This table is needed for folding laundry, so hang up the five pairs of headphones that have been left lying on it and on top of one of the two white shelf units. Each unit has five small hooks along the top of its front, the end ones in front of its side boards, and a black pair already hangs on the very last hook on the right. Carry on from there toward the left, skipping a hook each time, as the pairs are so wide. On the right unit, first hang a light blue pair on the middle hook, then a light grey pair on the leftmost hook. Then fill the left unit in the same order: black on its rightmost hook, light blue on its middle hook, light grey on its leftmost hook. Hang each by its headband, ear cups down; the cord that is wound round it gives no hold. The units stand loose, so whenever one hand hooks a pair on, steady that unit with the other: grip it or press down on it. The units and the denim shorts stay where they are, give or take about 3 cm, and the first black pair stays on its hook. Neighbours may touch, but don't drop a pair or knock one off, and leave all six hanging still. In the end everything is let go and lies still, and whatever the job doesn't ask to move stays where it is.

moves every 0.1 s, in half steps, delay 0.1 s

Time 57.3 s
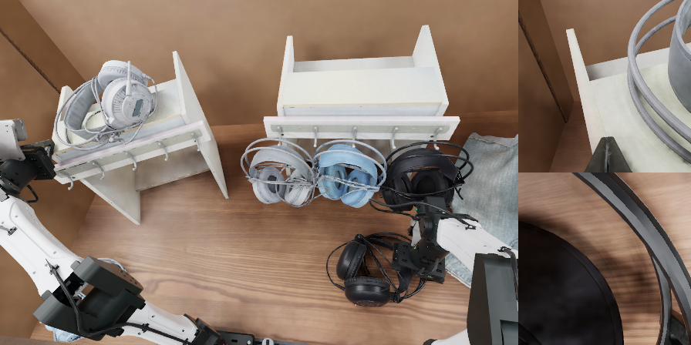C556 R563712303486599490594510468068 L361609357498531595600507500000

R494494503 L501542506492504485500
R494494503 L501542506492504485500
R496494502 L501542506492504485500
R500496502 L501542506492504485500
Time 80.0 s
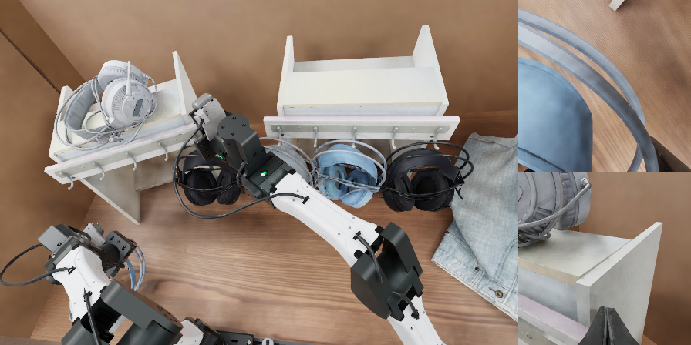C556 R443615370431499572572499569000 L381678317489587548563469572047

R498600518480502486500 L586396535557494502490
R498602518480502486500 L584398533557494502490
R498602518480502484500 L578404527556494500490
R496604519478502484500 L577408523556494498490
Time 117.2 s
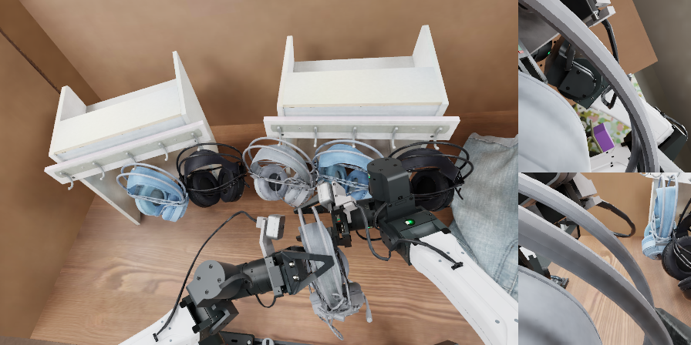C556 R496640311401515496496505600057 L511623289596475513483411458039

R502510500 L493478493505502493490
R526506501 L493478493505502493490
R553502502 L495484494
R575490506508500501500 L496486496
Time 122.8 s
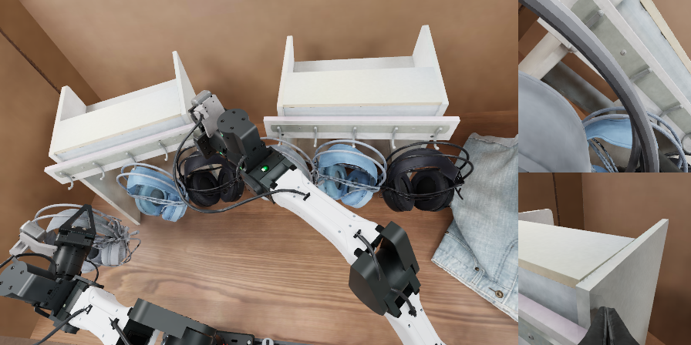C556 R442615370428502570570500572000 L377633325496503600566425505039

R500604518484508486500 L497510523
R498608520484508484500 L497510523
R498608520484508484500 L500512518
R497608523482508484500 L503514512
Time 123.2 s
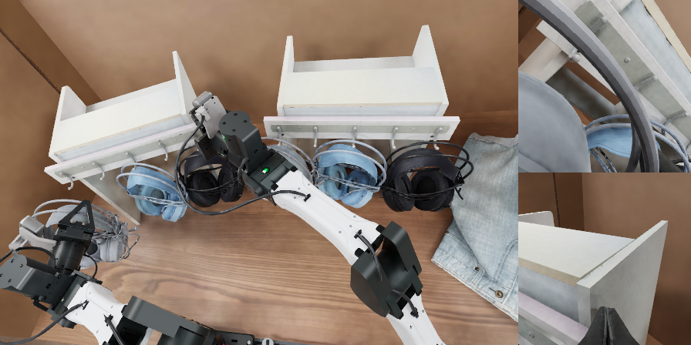C556 R443615370428501570570500572000 L376632328496503600566425505039

R497608523482508484500 L505512509
R497606523482508484500 L507512509
R497608523482508484500 L507512509
R497608523482508484500 L507512507
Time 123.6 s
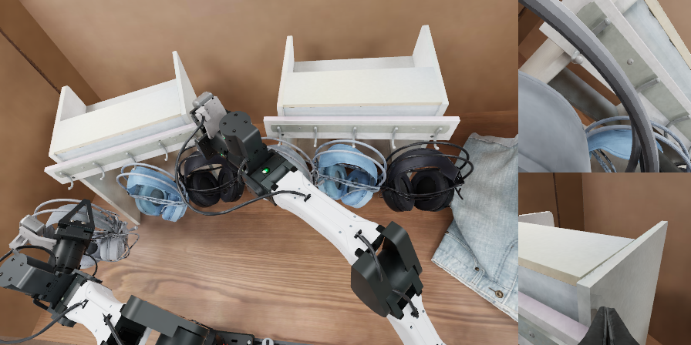C556 R443615370428500570570500572000 L375633328495503600566425506039

R497606523482508484500 L507510505
R497608523482508484500 L504506504
R497608523482508484500 L504504502
R497608523482508484500 L504504502
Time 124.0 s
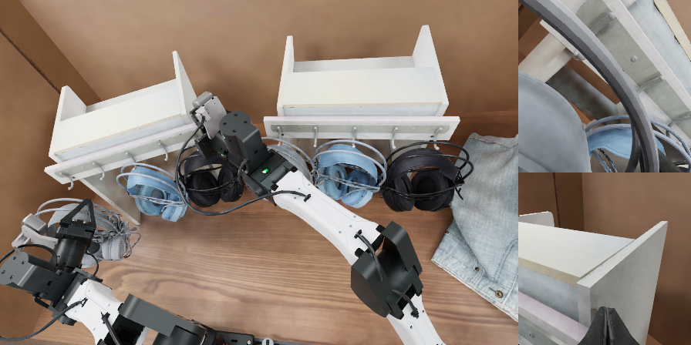C556 R443615370428500570570500572000 L375634329496504600565424505039

R497608523482508482500 L504502500
R497608523482508482500 L504502500
R497606523482508484500
R497606523482508484500
R497608523482508482500
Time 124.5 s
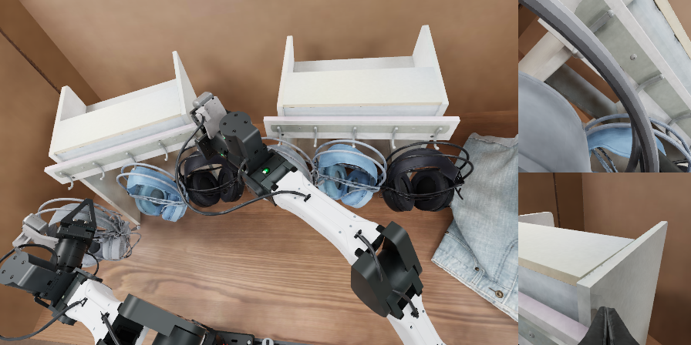C556 R443615370428500570570500572000 L376634329497504600565424505039

R497606523482508482500
R497606523482508484500
R497604523482508484500 L500506518500498500490
R496602521484508484500 L500510538500498502490
R496600521484508484500 L494512553
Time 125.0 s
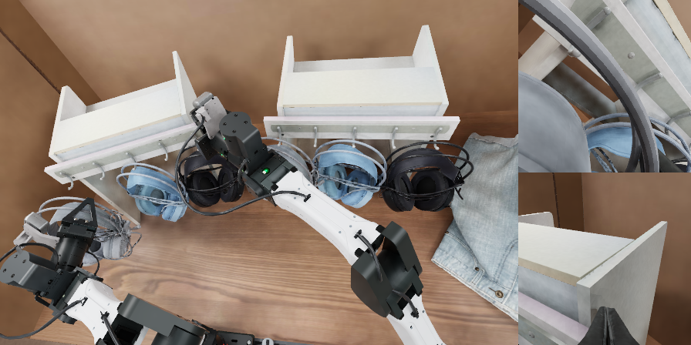C556 R443615370428500570570500572000 L377634331499504600566425503039

R496602521484508484500 L482512554498492500490
R496600521484506484500 L474504551498490500490
R496600521482506484500 L471492546500490504490
R496600521482506484500 L477490531502490504490
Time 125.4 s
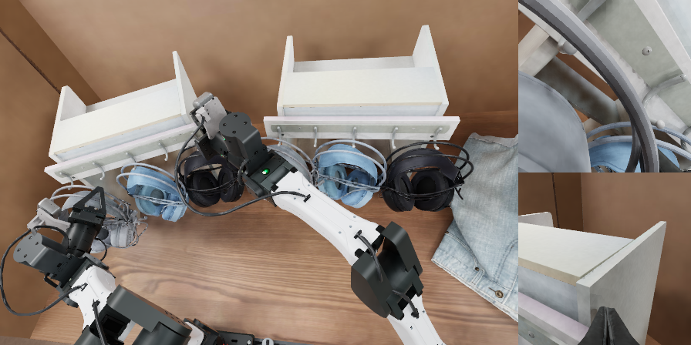C556 R443615370429500570570500571000 L377637340501505600566425503039

R496600521484506484500 L480496522500490502490
R496600521484506484500 L482494518500490502490
R496600521482506484500 L483498514502492502490
R496600521482506484500 L485504510502494502490
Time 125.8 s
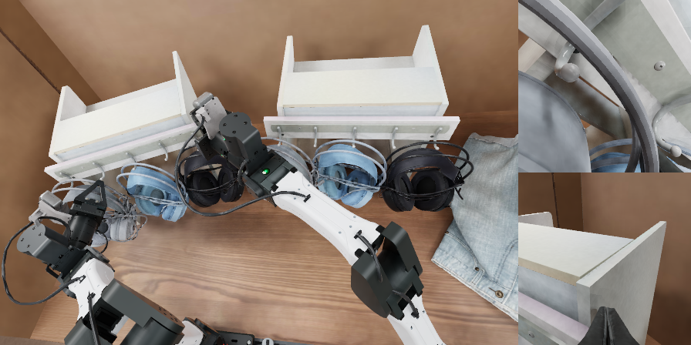C556 R443615370429500570570500571000 L376637344500505600567426504039

R497600523484506484500 L488510503500494500490
R497600523484506484500 L492516501500494498490
R496600521484506484500 L494516499500494498490
R496600521482506484500 L496524496500494496490
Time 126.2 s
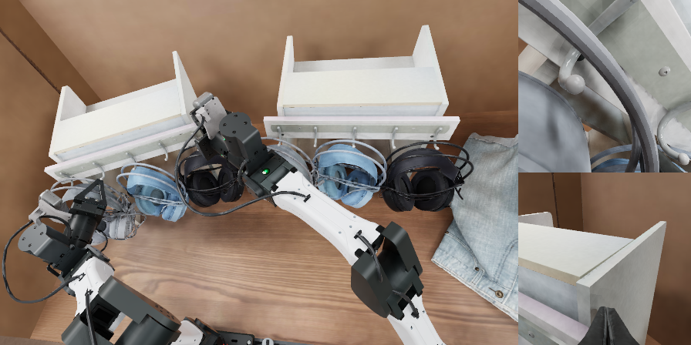C556 R443615370429500570570500571000 L375637345499503600568427503039

R496600521482506484500 L495534494497494494490
R497600523484506484500 L497536494495494491490
R496600521484506484500 L495534494495494491490
R496600521482506484500 L495528494495494492490
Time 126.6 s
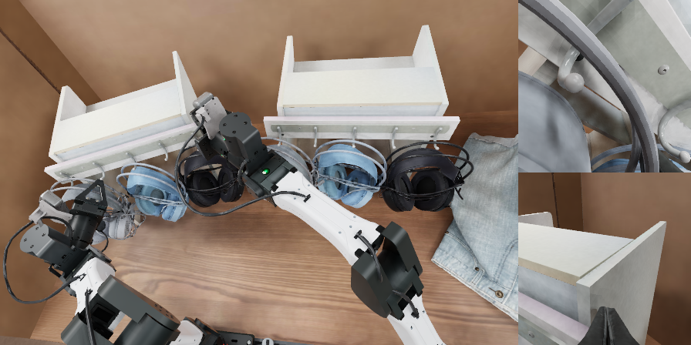C556 R443615370429500570570500571000 L375637345499502600569428502039

R496600521484506484500 L495528494495494492490
R497600523484506484500 L495528494495494492490
R496600521482506484500 L495528494495494492490
R496600521482506484500 L496522496497496492490
R496600521484506484500 L496516496497496494490
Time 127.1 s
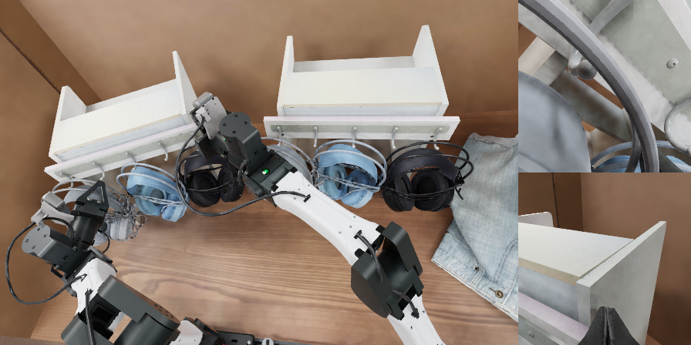C556 R443615370429500570570500571000 L375639344499503600569428503039

R497600523484506484500 L496516496497496494490
R497600523482506484500 L498516496497498494490
R496600521482506484500 L498514498497498492490
R496600521484506484500 L500514498497498492490
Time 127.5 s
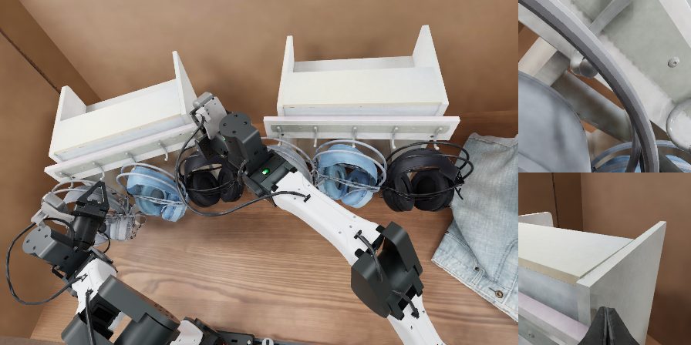C556 R443615370429500570570500571000 L375639344498503600569428504039

R496600521484506484500 L500512500497500492490
R497600523482506484500 L500512500497500494490
R497600523482506484500 L500512500497500494490
R494600521484506484500 L500512500497500494490
R496600521484506484500 L500510500499500494524
R497600523484506484500 L500510500499500494524
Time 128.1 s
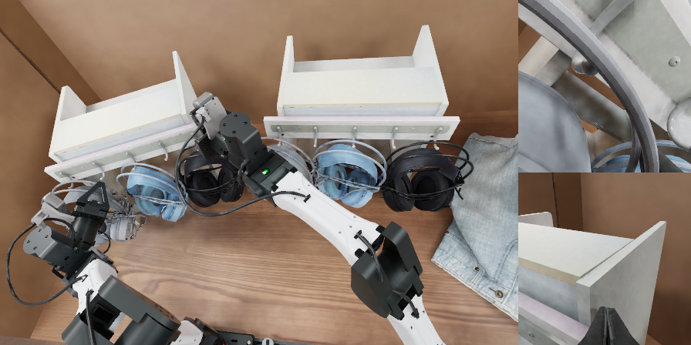C556 R443615370429500570570500571000 L375639344497503600569428504040

R497600523484506484500 L500510500499500494520
R495600523482506484500 L498484502503502506500
R496600521482506484500 L498476502505502509500
R497600523484506484500 L500476502505502509500
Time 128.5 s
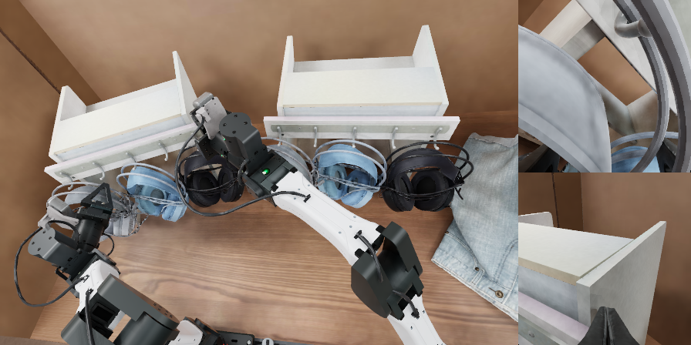C556 R443615370429500570570500571000 L375644344497506600564423507061

R497600523484506484500 L501478488503502510500
R497600523484506484500 L499480474503502508500
R496600521484506484500 L501478454503500508500
R496600521484506484500 L505478439503502508500
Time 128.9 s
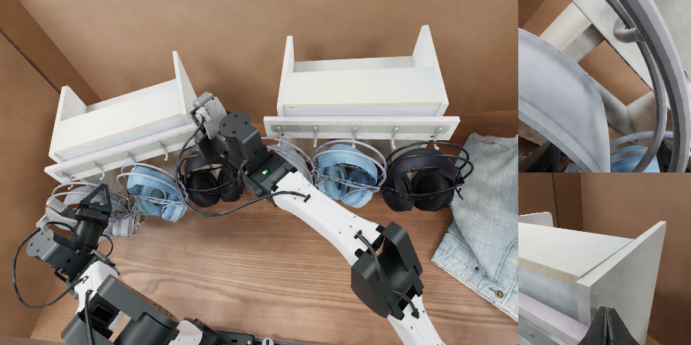C556 R443615370429500570570500571000 L374643342496506600564424507061

R497570523482506484500 L512484432503502508500
R497540523482506484500 L519496433500504504500
R495508523487506487500 L521500433500506504500
R493508525493506493500 L521498451500506504500
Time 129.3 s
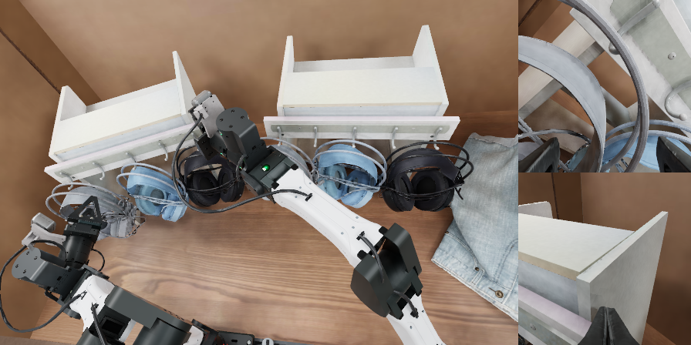C556 R443616369429508570570500571000 L372640332493504600565425508061

R511488507498506498500 L521498453500502504533
R529470487500506500500 L521500451500498504533
R543450471500506500500 L518498444500492504515
R541448473500506500500 L518498460500496504500
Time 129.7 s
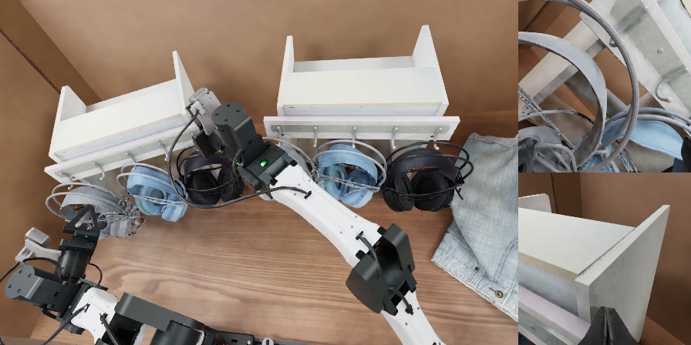C556 R443616369429513570570500571000 L373640324490504599565424510093

R552442462504506504540 L516500466498496504500
R565444448507506507540 L514504464498496504500
R575440437509506507540 L513502456498492504500
R563434451509506509540 L512500466501496506500
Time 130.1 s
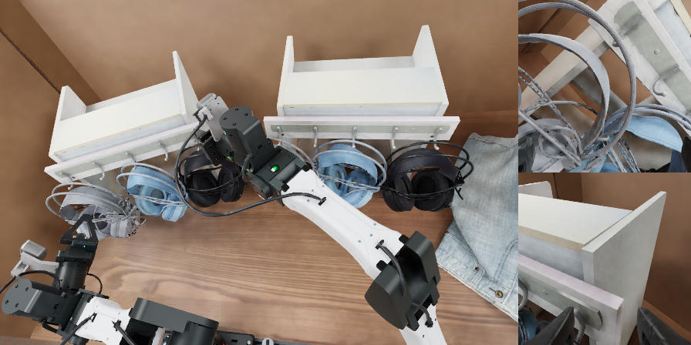C556 R450616363430518569570500571044 L373639318484504599564424514093

R563440451511506509540 L514502482
R564458446509506509526 L513506492
R572472440507506505511 L511504495
R557464453507506505500 L511502495
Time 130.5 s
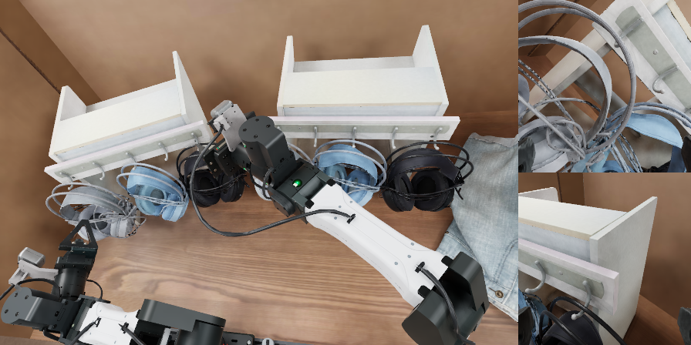C556 R458614354430516569570500571092 L373639315482504598564425515093

R559458453509506507500 L511502495
R564466446509506507500 L510500497
R571474438507506507500 L506500499
R557466453507506507500
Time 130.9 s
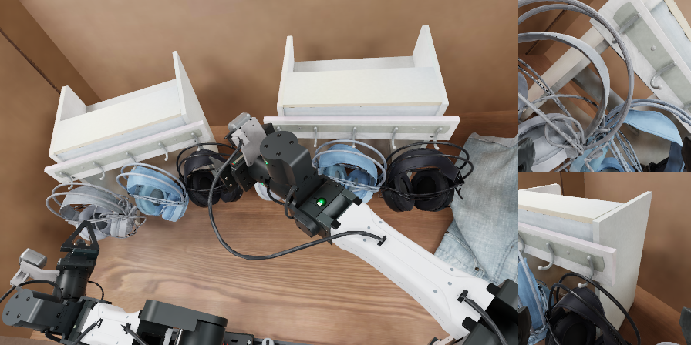C556 R467614345430516570571500571094 L374639314483504598565425514093

R555464454509506507500
R561476449507506507500
R568482440507506505500
R553472456507504507500
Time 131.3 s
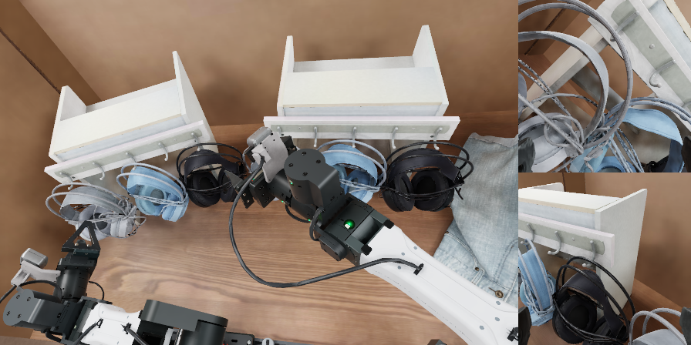C556 R475614336430516570571500571094 L375639314484504599566426514093

R552470458507504507500
R550484460505504506500
R550492458504504504500
R543486467504504504500
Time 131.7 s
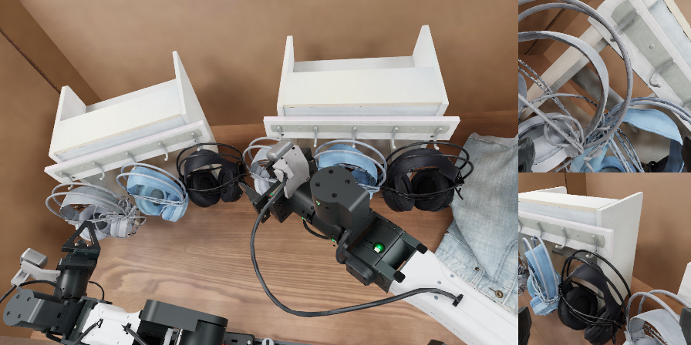C556 R483612328430514570571500571094 L375640314484504599566426514093

R537486472504504504500
R532488478502504504500
R528490481
R524488485502504504500
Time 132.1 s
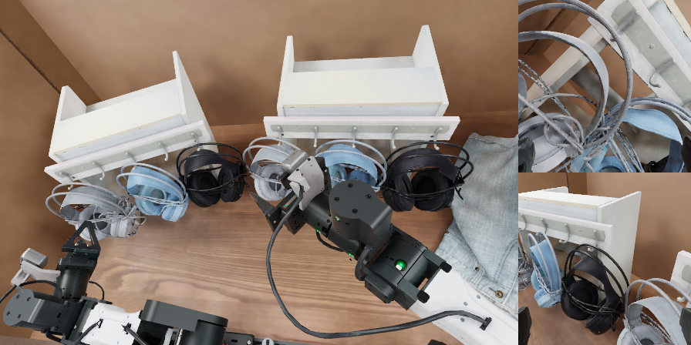C556 R487612323430513570571500571094 L375640314484504599566426514093

R523488485504504504500
R523488487504504504500
R523490487502504502500
R523488487502504502500
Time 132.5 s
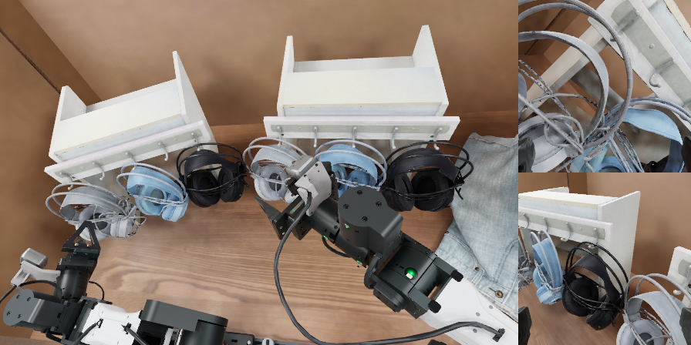C556 R490613321430513570571500571094 L375639314484504599566426514093

R517486492504504504500
R514486496504504504500
R510490499504504504500
R510488499504504504500
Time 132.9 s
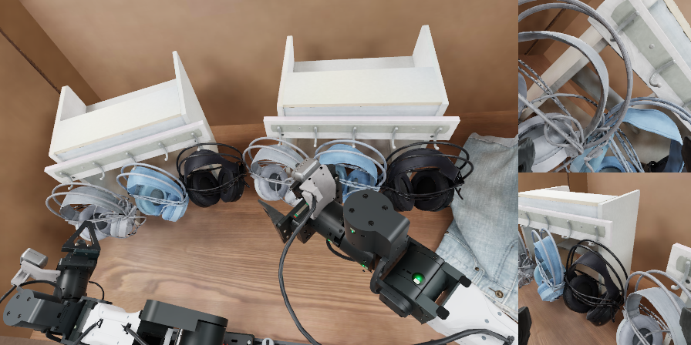C556 R491613319430513570571500571094 L375639314484504599566426514093

R510488501504504504500
R510482501504504504500
R508484501504504504500
R506488501
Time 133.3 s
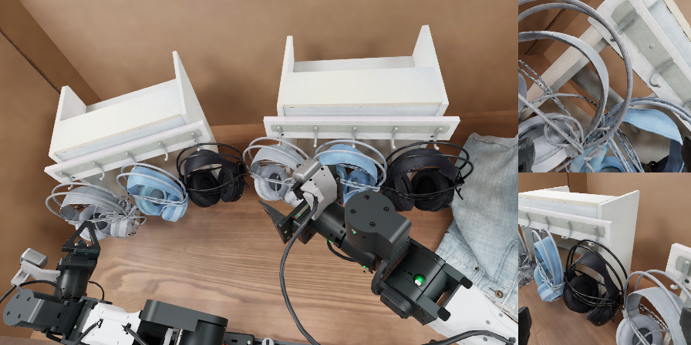C556 R491612319430513570571500570094 L375639314484504599566426514093

R504492502
R502496502
hold
hold
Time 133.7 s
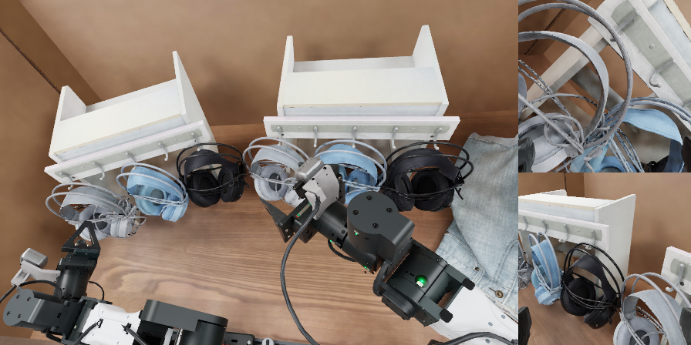C556 R492611319431511572572500569094 L375639314484504599566426514093

hold
hold
hold
hold
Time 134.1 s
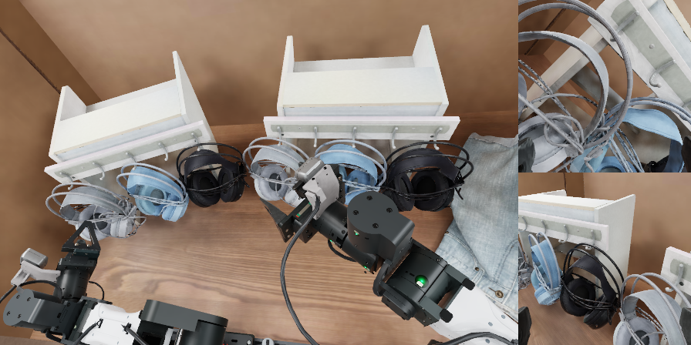C556 R492611319431511572572500569094 L375639314484504599566426514093

hold
hold
hold
hold
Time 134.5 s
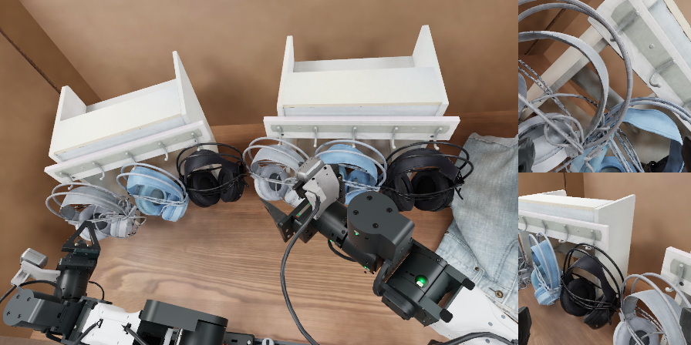C556 R492611319431511572572500569094 L375639314484504599566426514093

hold
hold
hold
hold
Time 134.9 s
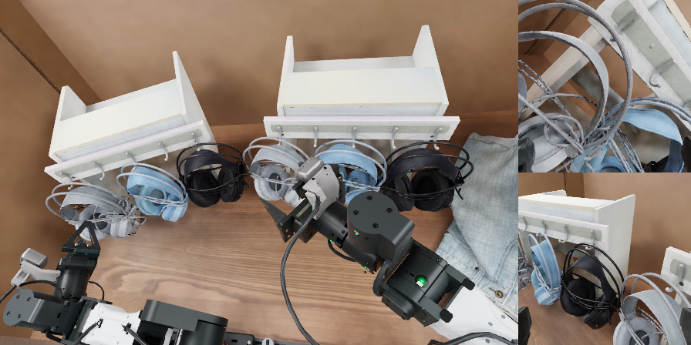C556 R492611319431511572572500569094 L375639314484504599566426514093

done
